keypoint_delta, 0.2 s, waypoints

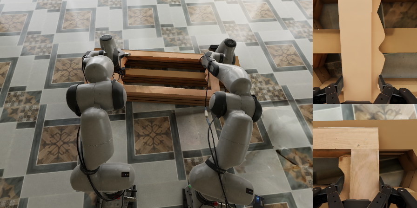R 430 1082 894, 0 96 27, 100 1 -6, 77. L -259 1072 793, 0 100 -2, 100 0 -7, 76. Camera 1187, 2 88 48, 100 -2 0

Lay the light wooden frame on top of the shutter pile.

R497511513544499503464496508 L500514510459501506538500501
